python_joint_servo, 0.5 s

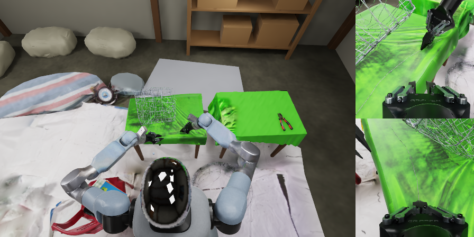R joints 5 62 -51 60 38 -27 -41, 625 -23 9, 19 56 -81, 94 -33 0, 1. L joints 18 -38 28 -94 -45 34 23, 545 110 55, 41 -58 -71, -82 -57 0, 23. Camera -96 -44 1261, 56 3 -83, 2 -100 -3
right.servo_j([0.088, 1.083, -0.894, 1.045, 0.660, -0.468, -0.721])
right.gripper.move(0.001)
left.servo_j([0.321, -0.655, 0.483, -1.649, -0.781, 0.597, 0.403])
left.gripper.move(0.023)

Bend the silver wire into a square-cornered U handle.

right.servo_j([0.186, 1.082, -0.974, 0.911, 0.570, -0.239, -1.005])
right.gripper.move(0.000)
left.gripper.move(0.022)
